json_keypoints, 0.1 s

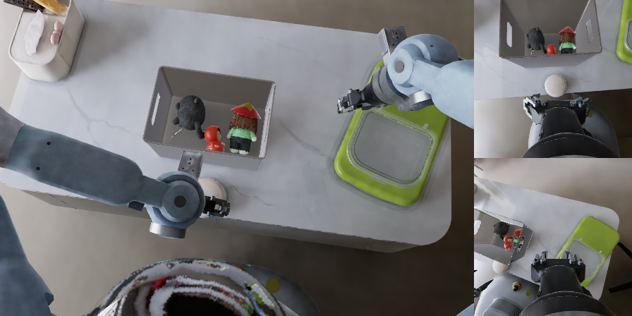R 515 -216 198, 16 13 -98, 31 -95 -8, 55. L 282 90 95, 19 -3 -98, -9 -100 1, 103. Camera 98 -18 1078, 29 4 -96, 14 -99 0
{"right": {"points": [495.7, -232.3, 315.6, 503.3, -180.8, 201.2, 526.2, -251.8, 195.2]}, "left": {"points": [260.0, 93.6, 212.6, 276.9, 29.2, 95.4, 287.8, 151.8, 94.2]}}

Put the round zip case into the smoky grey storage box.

{"right": {"points": [495.5, -232.4, 315.5, 502.9, -180.5, 201.1, 526.1, -252.5, 195.1]}, "left": {"points": [260.1, 94.1, 210.6, 277.4, 29.7, 93.4, 287.9, 152.5, 92.3]}}
